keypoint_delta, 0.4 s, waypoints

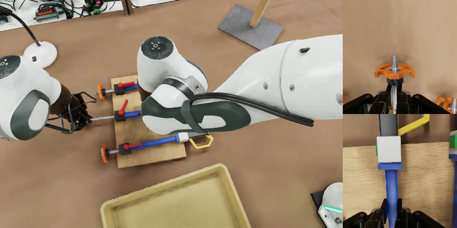R -74 730 291, -12 99 -2, 15 0 -99, 18. L -297 733 261, 14 99 2, -14 0 99, 11. Camera 778, 0 93 36, 100 0 0

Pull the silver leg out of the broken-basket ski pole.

R500500500503500481497500518 L479500496502500489498500511
